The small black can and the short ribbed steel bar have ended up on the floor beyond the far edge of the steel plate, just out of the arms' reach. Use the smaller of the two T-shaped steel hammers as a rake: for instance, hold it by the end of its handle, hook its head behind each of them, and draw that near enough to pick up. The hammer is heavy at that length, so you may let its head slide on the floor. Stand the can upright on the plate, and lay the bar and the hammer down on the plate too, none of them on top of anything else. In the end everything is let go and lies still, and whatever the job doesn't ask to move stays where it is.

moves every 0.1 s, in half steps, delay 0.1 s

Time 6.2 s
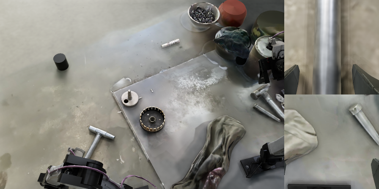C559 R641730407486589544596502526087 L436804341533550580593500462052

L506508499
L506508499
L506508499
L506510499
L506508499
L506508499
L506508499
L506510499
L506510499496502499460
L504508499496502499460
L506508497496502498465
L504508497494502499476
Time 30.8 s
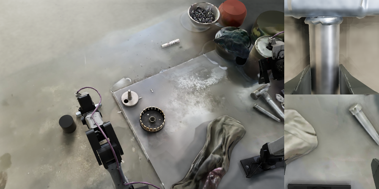C559 R641730407486589544596502526087 L437806395474583550589500546026

L493468511509500505490
L492468513509500505490
L492468513509500505490
L500422514511502507490
L508374515515504508490
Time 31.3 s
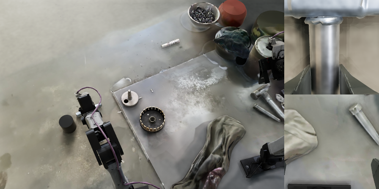C559 R641730407486589544596502526087 L438805394475584549589500546026

L511330522521504511490
L498338550530504516490
L485358569538504519490
L488344565536504519490
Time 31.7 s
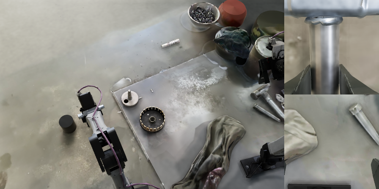C559 R641730407486589544596502526087 L442796390477586545589500545026

L510338544528504514490
L510352544528504514490
L517334553536506517490
L505358551534502515490
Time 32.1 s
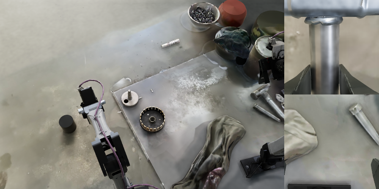C559 R641730407486589544596502526087 L445785391477585547591501542026

L531362538532504514490
L554360531531504512490
L574368524529504510490
L577374528533502508490
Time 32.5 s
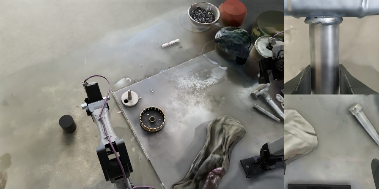C559 R641730407486589544596502526087 L452776390477584549592503538026

L573384528533500508490
L544406522529496508490
L544418518525494507490
L550424517523494507490
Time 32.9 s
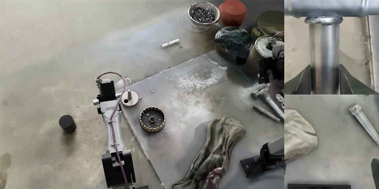C559 R641730407486589544596502526087 L466769390480582554594502533026

L569426511522496505490
L555428515524496503490
L554428521526496503490
L556430521526494503490
